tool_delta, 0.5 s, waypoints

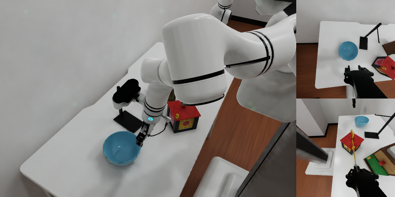R 258 679 848, -25 87 -43, -87 0 50, 10. L -5 614 460, -14 98 17, 52 -7 85, 43. Camera 799, 1 68 73, 100 -1 0

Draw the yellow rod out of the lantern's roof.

R439501464499500500490 L500500500500500500501
